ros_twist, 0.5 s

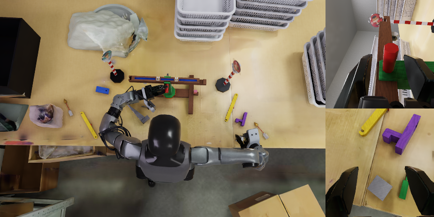R 138 -378 63, 63 29 -72, 30 -95 -12, 59. L 291 27 225, 33 -94 6, 0 -7 -100, 40. Camera -48 9 1340, 21 2 -98, 10 -100 0

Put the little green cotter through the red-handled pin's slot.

right_twist: {linear: {x: -0.066, y: -0.055, z: -0.021}, angular: {x: -0.12, y: -0.03, z: -0.39}}
right_gripper: {position: 0.060}
left_twist: {linear: {x: 0.000, y: 0.000, z: 0.000}, angular: {x: 0.00, y: 0.00, z: 0.00}}
left_gripper: {position: 0.041}
